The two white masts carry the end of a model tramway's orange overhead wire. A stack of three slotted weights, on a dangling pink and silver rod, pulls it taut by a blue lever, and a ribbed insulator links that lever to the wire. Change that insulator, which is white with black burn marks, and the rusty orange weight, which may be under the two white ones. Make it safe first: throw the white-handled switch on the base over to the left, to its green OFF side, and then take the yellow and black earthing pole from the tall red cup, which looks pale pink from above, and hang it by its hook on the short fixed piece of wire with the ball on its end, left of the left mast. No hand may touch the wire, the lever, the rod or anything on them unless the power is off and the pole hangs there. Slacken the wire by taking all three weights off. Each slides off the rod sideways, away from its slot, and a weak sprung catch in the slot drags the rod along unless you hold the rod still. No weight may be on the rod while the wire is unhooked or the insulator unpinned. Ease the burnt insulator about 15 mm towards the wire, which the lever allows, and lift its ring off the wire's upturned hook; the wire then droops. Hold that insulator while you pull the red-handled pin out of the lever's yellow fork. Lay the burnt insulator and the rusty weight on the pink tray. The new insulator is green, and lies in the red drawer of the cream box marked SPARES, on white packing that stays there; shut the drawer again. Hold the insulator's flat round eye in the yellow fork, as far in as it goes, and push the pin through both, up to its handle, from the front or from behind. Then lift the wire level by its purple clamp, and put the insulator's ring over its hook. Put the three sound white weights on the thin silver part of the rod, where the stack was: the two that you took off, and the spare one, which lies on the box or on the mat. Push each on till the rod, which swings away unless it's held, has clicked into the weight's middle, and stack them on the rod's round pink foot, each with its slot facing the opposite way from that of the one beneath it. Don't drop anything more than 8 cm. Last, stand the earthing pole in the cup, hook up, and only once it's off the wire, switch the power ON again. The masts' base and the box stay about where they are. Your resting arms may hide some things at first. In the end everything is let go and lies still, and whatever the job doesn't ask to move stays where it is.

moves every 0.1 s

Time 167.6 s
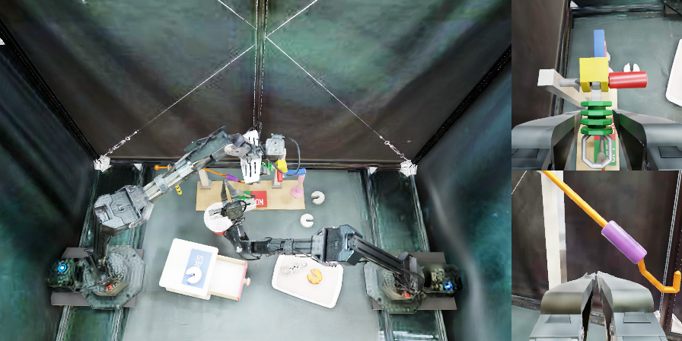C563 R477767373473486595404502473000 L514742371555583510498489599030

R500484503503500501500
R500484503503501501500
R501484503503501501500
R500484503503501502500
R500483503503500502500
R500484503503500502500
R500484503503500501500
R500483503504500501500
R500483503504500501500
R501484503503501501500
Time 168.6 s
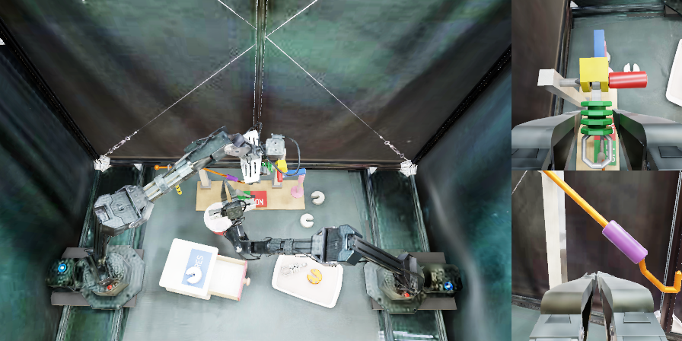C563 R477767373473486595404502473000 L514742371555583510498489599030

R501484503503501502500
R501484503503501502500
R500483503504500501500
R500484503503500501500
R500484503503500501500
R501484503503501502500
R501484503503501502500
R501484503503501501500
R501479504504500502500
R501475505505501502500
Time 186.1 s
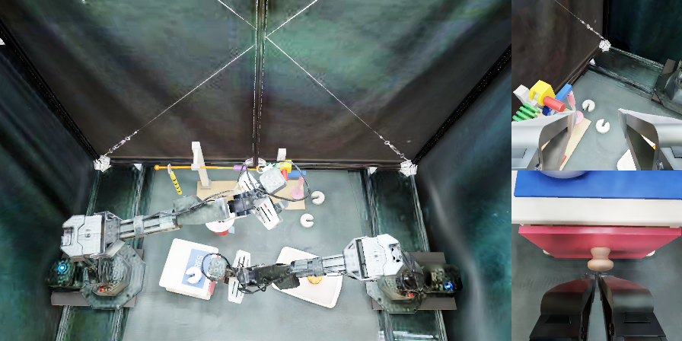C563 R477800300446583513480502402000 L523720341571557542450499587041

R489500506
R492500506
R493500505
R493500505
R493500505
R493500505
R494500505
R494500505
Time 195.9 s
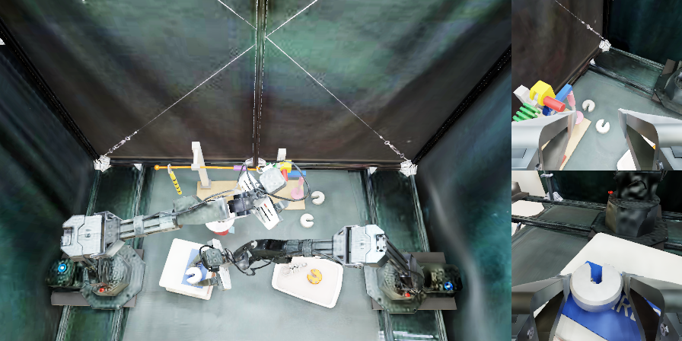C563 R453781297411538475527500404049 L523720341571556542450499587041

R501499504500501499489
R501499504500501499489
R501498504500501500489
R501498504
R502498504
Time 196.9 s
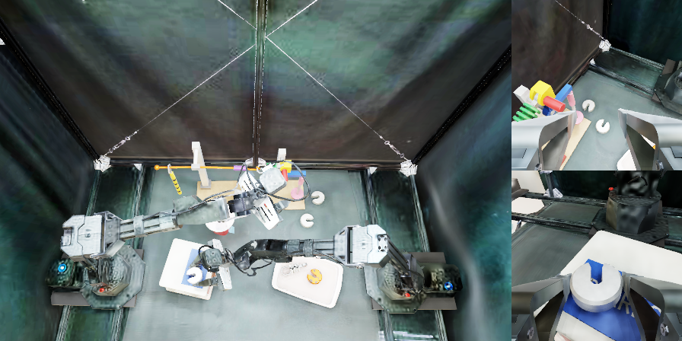C563 R454780297412540475527499404049 L523720341571556542450499587041

R525466519499497502490
R526471523498498502490
R530480530498499501490
R534485530498498501490
R538487530497498501490
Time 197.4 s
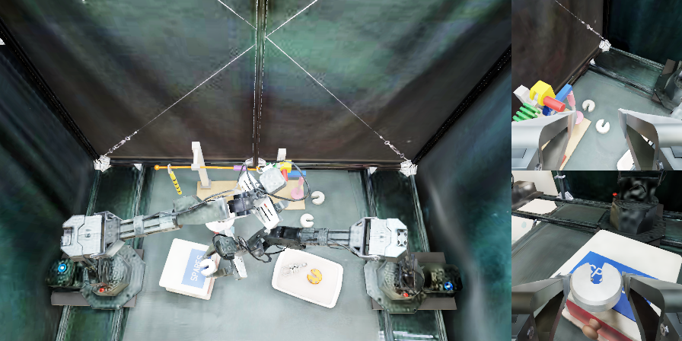C563 R466774303414540468534498406049 L523720341571556542450499587041

R527488524
R527490524499500501490
R532491523499499501490
R538492528
R528492525
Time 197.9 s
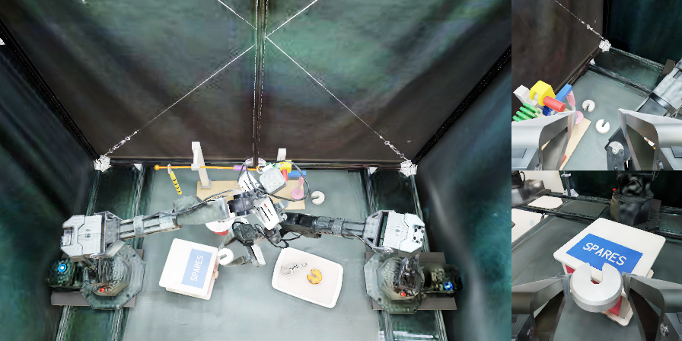C563 R478772310415539465537497407049 L523720341571556542450499587041

R528494523499501501490
R532495522
R539496526499500501490
R528496524
R529498522
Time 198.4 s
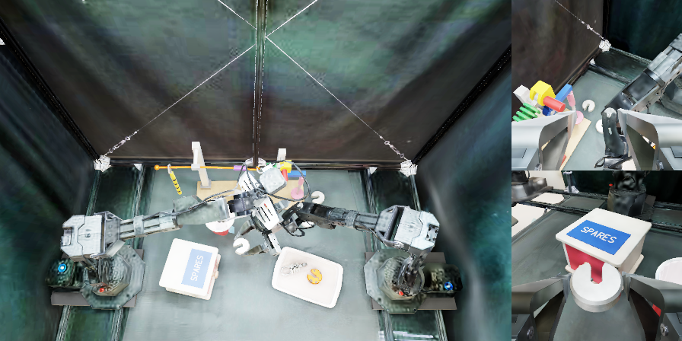C563 R490772317415539464538497408049 L523720341571556542450499587041

R533499521499500500490
R539499525
R529499521
R529500519500502501490
R534502518
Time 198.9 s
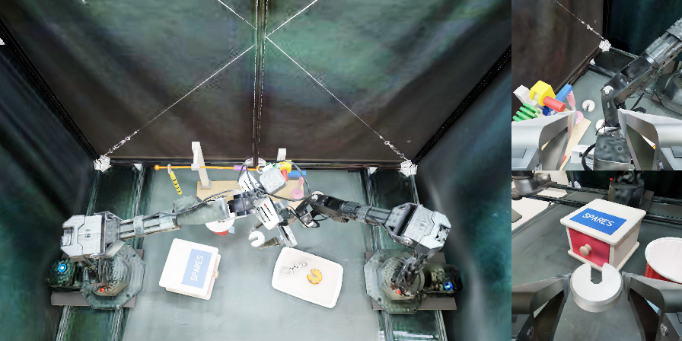C563 R503773323416539462540498408049 L523720341571556542450499587041

R540503523
R530501521
R530503519499502499490 L504510502501497500500
R534505517 L507521506502494500500
R539506522 L510531506503493501500
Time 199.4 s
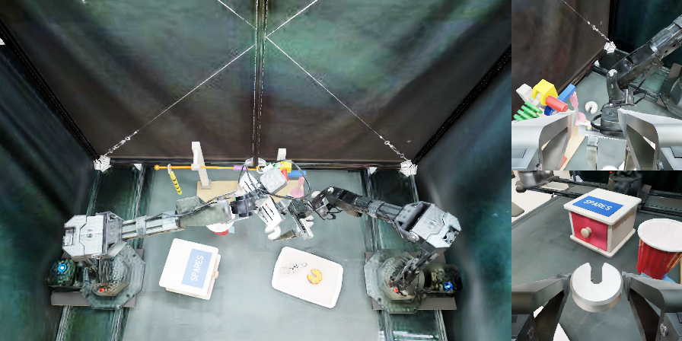C563 R516775330416540462540499409049 L524723343570555546446499584041

R529503518 L508525502502496501500
R529504518499503500490 L509529503503495501500
R532505517 L511535506504493500500
R538506523500503500490 L513543507505492500500
R530504519499503500490 L510533504504495500500
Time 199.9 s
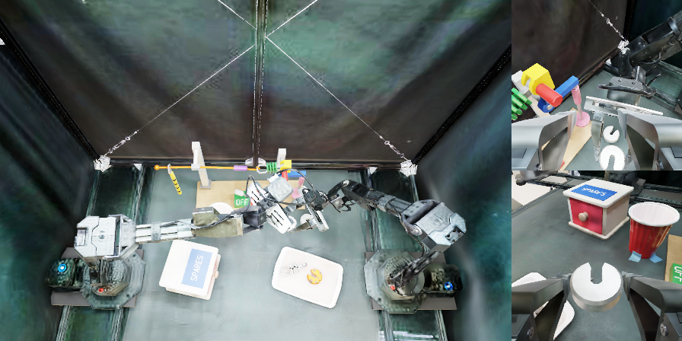C563 R529777338416540464539500408049 L529736345565552555437497577041

R528505520499503500490 L509532505505496500500
R529506521 L510535506505495499500
R534508527498503500490 L511543508505494499500
R527507522497503500490 L508533505505496500500
R523506525498503500490 L507532506505496500500
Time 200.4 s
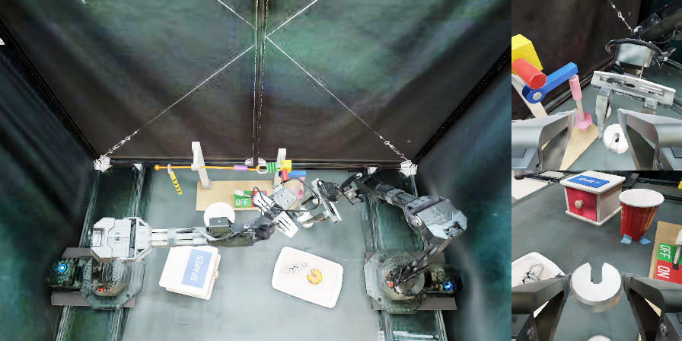C563 R540779345416541465538500408049 L533749349561547564430496571041

R522506530499503501490 L507535508505496499500
R524506536499503501490 L508542509505495499500
R520504529498503501490 L505532506504497500500
R516505530498503501490 L503532508504497500500
R514506534499503502490 L503534509505496498500
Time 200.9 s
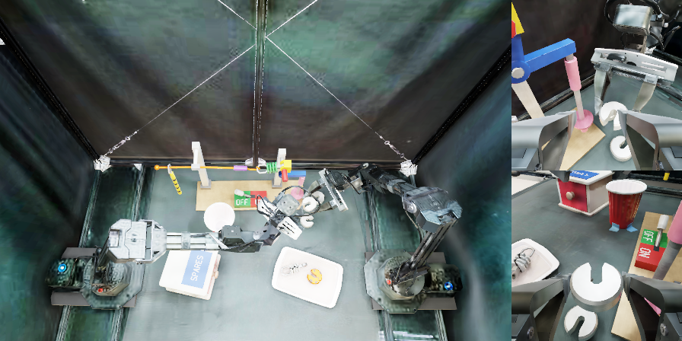C563 R547782357415540466537500407049 L536763352558541570425496566041

R515507541499503502490 L503542511505495498500
R513504532499503502490 L501532509505497500500
R509504529498502502490 L499530509505497499500
R506504528 L498533512505497498500
R506505531 L497540515506496497500
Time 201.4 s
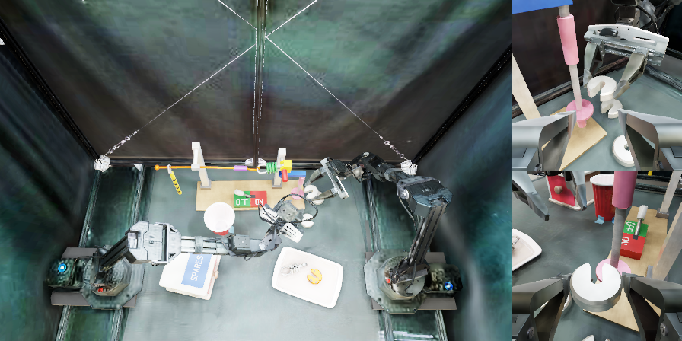C563 R549785369414539466538501407049 L538778355557535574421497562041

R506503524499503501490 L497530513505497499500
R506501515499503501490 L495530514506497498500
R505499508498503501490 L493533516506497496500
R505497506498502501490 L492538518507496496500
R505497505498502501490 L493528514505497498500
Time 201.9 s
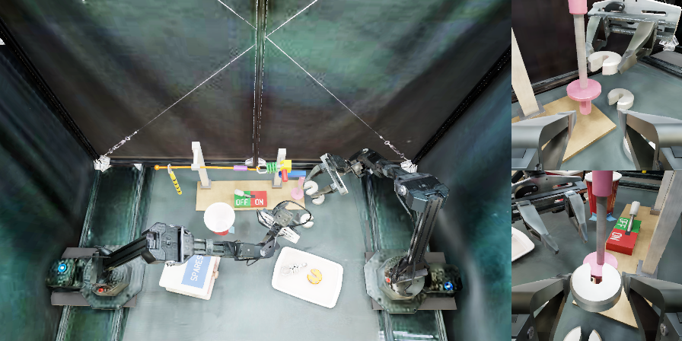C563 R549786373414538466538501407049 L538793360556526579419498558041

R505497505499503501490 L496522516505498498500
R505497505499503501490 L498519518505499497500
R505497505499503501490 L498514518504498497500
R505497505499503501490 L502506519503498497500
R505497505499503501490 L506500517502499498500
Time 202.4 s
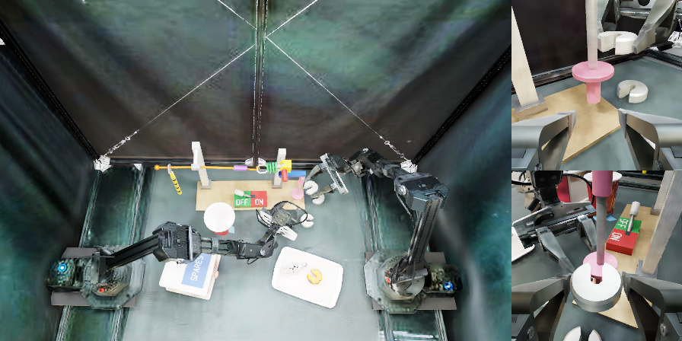C563 R549786373414538466538501407049 L538801365556522580418498558041

R505497505499503501490 L506498517
R505497505499503501490 L503497513
R505497505499503501490 L502496512
R504498504 L503495510
R502499502 L503496511
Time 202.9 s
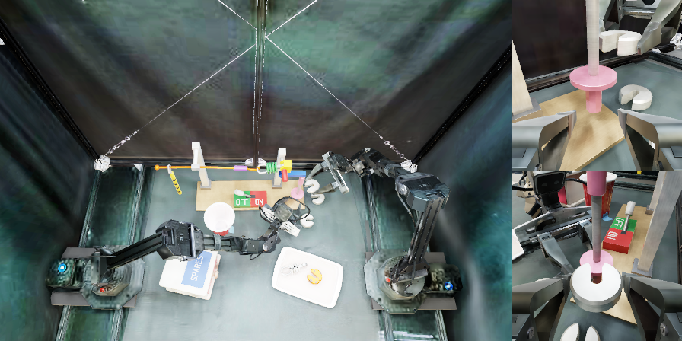C563 R551786374413538468535501406049 L540802369556521580418499558041

L503496512
L503496513
L502496512
L501496508
L500495506
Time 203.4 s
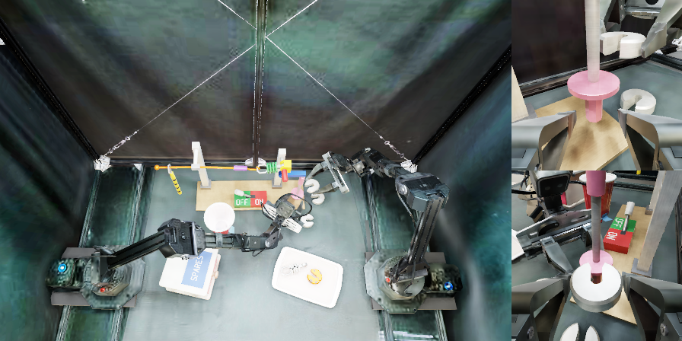C563 R551786374413538468535501406049 L542802371556521580418499558041

L499496505
L498496505
L498496505
L498495505
L498495505
L498495505
L498495505
L498496504
L499497503
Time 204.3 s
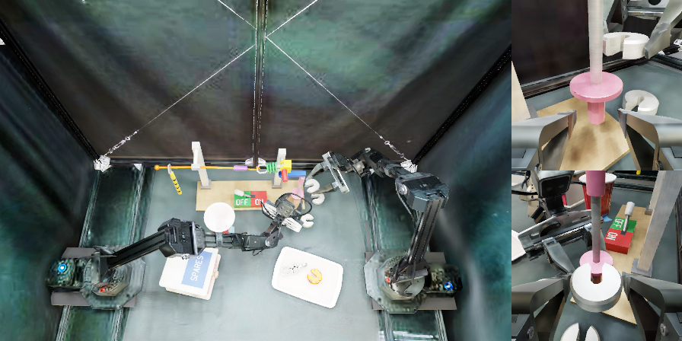C563 R551786374413538468535501406049 L542801372556521580418499557041

L499497501
L500497500
L500497500
L500498500
L500497500
L500498500
L500498500
L500498500
L500498500
L500498500
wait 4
L500498500501500500465
L500498500501500500465
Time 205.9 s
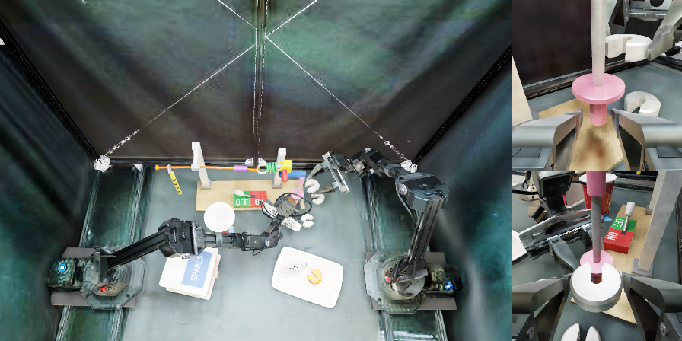C563 R551786374413537468535501406049 L541801373555520581418498557022

L501498499500500499478
L500499499500500500490
L500499499500500500490
L501499499500500500490
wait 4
R491500496
R483500493500499500490
R480500491
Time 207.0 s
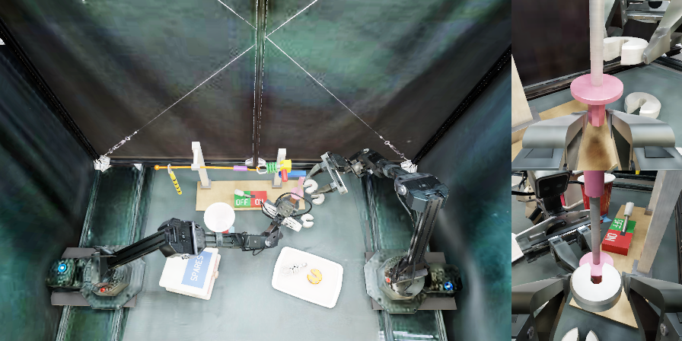C563 R548786374413537468535500406049 L542801373555520581418498557017

R480500490
R483500493
R485499494
R490499495
R491499495
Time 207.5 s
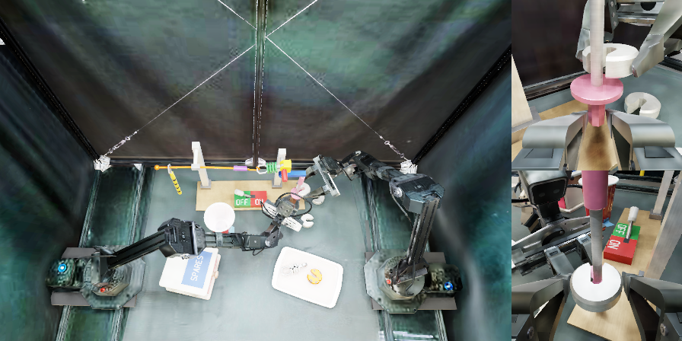C563 R542787371413538467536500407049 L542801373555520581418498557017

R491498496
R490498496
R490498495
R490498495
R490498495
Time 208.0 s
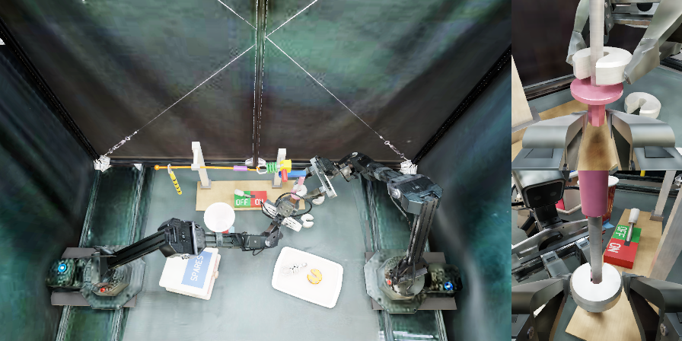C563 R539787370413538467535500406049 L542801373555520581418498557017

R492498496
R495498497
R497498498
R498498498
R498498498
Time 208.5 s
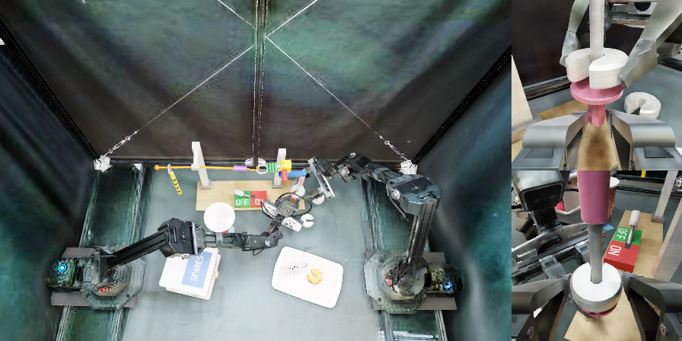C563 R538787370413538467536500407049 L542801373555520581418498557017

R499499498
R499499499
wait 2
R498499499
R496499498
R497499499
R497499498
R497499498
R497499498
R497500498
R497500498
R497500498
R497500498
R497500498
R497500498
R497499497
R498499498
R498500498
R498499499
R498500498
R498500498
R498499498
R498500498
R498500498
R498500498
R498499498
R498499498
R498500498
R498500498
R498499498
R499503499
R500506499
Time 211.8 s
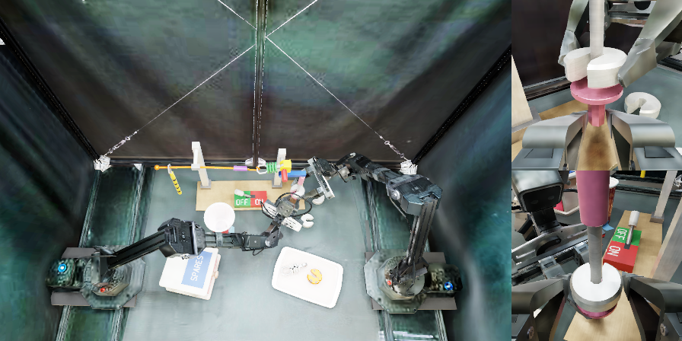C563 R538787370413538468535501406049 L542801373555520581418498557017

R501509500
R502512500
R502510500
R502508499
R502506499499499500518
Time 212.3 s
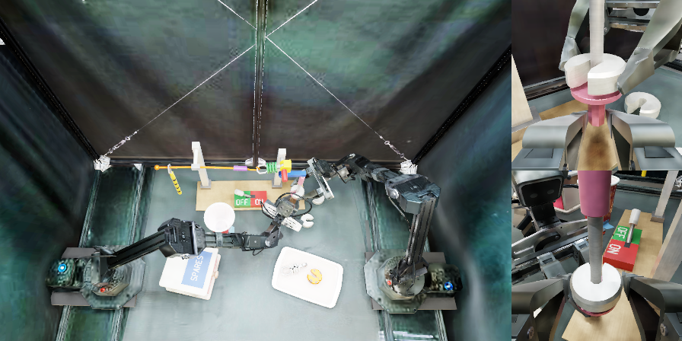C563 R537788370413537467536502407051 L542801373555520581418498557017

R502506499499499500518
R503506500498500499513
R506504505
R507505506
R508505507
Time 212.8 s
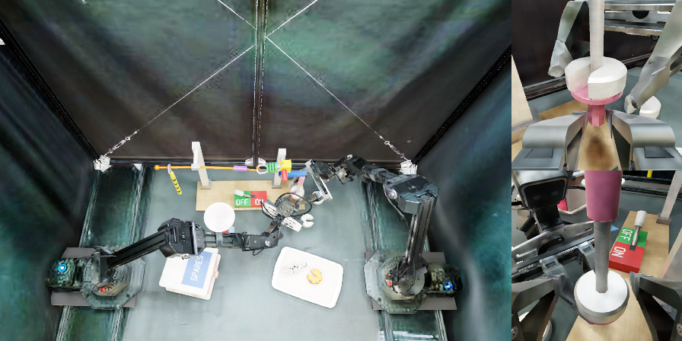C563 R536788368414537465538501407065 L542801373555520581418498557017

R508505507
R508505507
R508505507
R517504511 L500499500500500499524
R525502513 L500499501500500499524
R530499517 L500500500500500500518
R531498517
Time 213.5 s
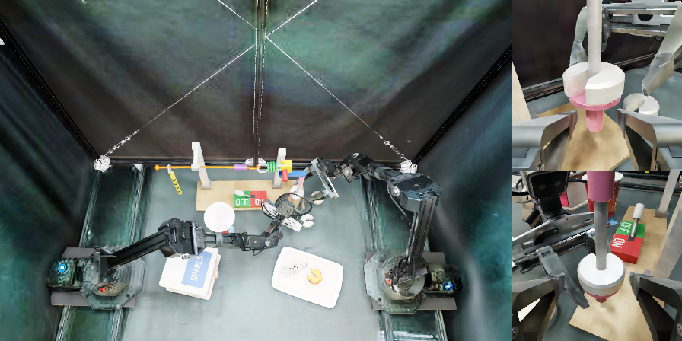C563 R543789370414537465537499407065 L542800373556520581418498557039

R526503514501503503495 L493501491
R522508512500505505495 L487501483
R515519507498509509485 L485498476
R510526501496512511488 L486495471
R508527498495514510486 L495491467498506501508
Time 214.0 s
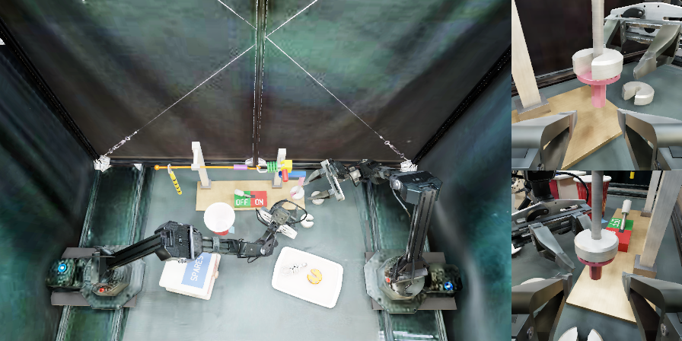C563 R548795373407527473528502404047 L537802365556521581418498557041

R507525497495514508492 L502489466495510503508
R506517499497509505495 L504490477496508503505
R506509501498505502500 L508494479496508503511
R505504501 L509499480495508504510
R505502501 L510499480495508504506
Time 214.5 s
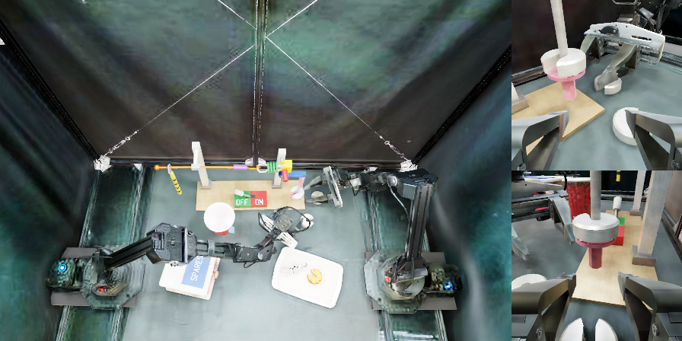C563 R549799372404521481519501402041 L540799355564528571426498567057

R505502500 L509499480496507503500
R505502500 L506499485497505502500
R505502500 L505496487497504502507
R505501500 L504494490497504502507
R503501500 L504492490497504501500
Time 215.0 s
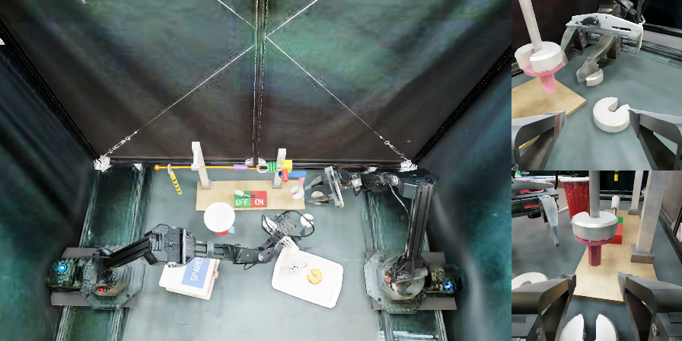C563 R550799373404521482518501402041 L543800350568534565432497573063

R501502499 L503493490497504501500
L503494490498504501500
L502495489498504501500
L501497491498502501500
L500498493
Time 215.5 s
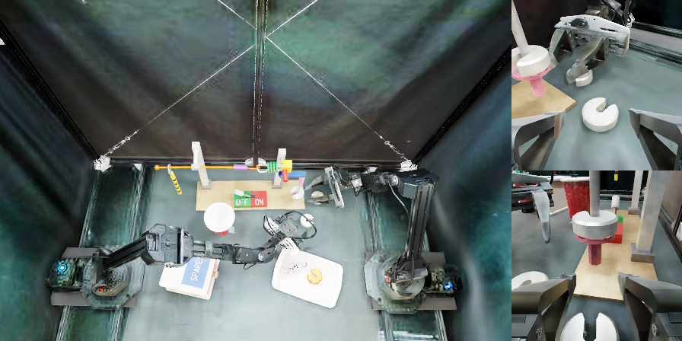C563 R550800373404521482518500402041 L544799347571536561435498576064

L499499496
L499498498
L499497498
L499497498
L499497498
L499497498
L499497498
L499499498
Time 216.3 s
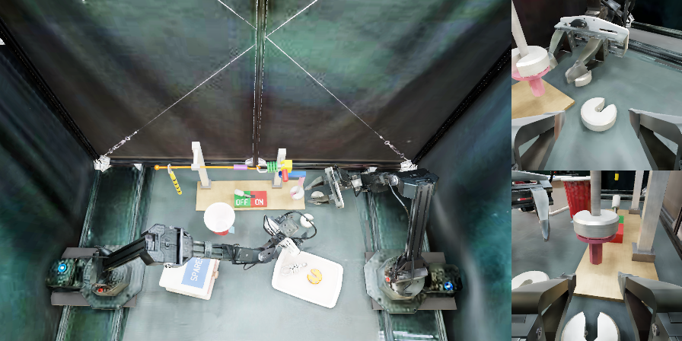C563 R550800372404521482518500402041 L544798347571536561435499576064

L499500498
hold
hold
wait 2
L506506505
L512513510
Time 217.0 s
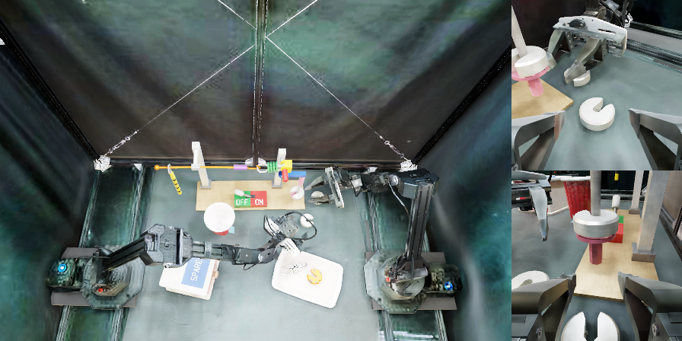C563 R550800372404521482518500402041 L545798346571536560436499577064

L515518515
L513523517
L510521517
L506517513
L505514510
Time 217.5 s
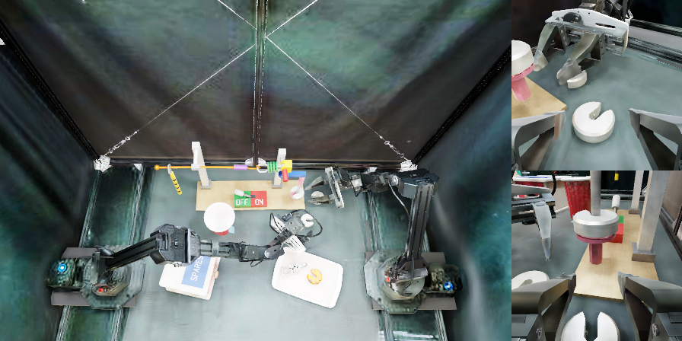C563 R550800372404521482518500402041 L550802350571536560436499577064

L505514509
L505515510
L503514509
L503514510
L503513509
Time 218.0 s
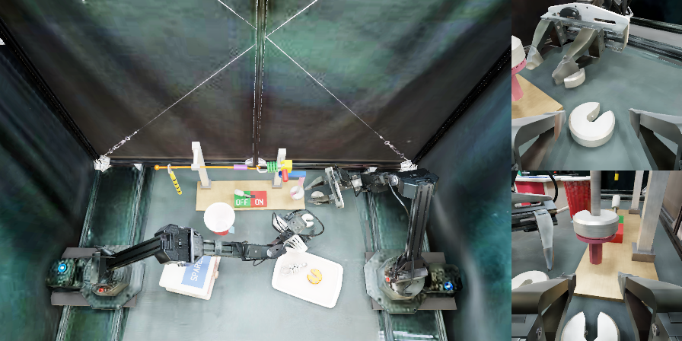C563 R550800372404521482518500402041 L552805351572536560436499577064

L503515509
L501513508
L500511508
L499509506
L499508507
L499509505
L499508507
L499508507
L499509505
L499508506
L499508506
L499508506
L499508506
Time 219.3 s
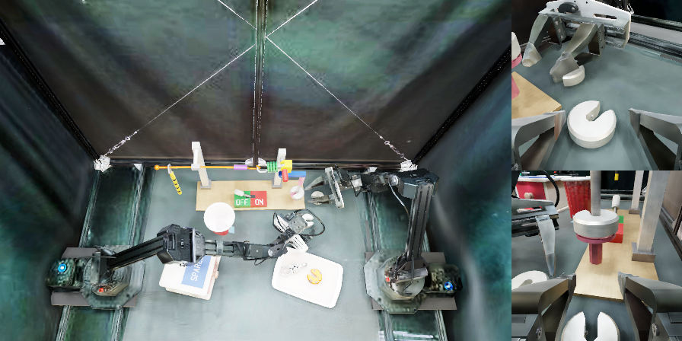C563 R550800372404521482518500402041 L553807352571536560436499577064

L499508506
L500506505
L500504503
hold
hold
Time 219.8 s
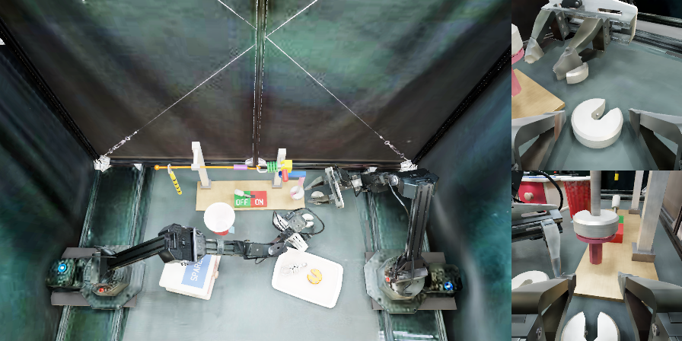C563 R550800372404521482518500402041 L553808353571537560435499576064

hold
L500501500500500500472
L500501500500500500472
L500501500500501500483
L500501500500500500487
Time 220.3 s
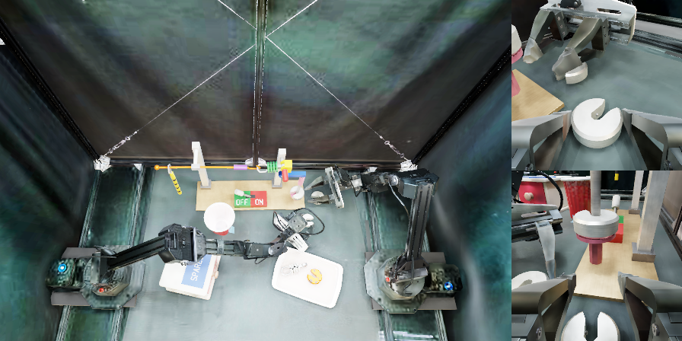C563 R550800372404521482518500402041 L553808353571536560436499577050

L500501499500500500487
L499501500500500500487
hold
hold
hold
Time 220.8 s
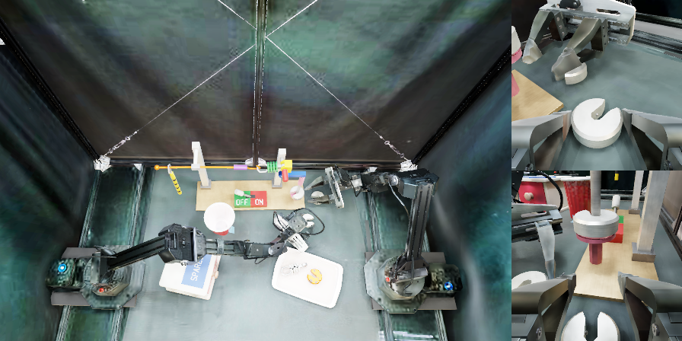C563 R550800372404521482518500402041 L553808353571536560436499577050

hold
L499489500
L499476500
R493499498 L492463501500496500490
R487499498 L486453502500492498490
R486500497 L488460502500493497490
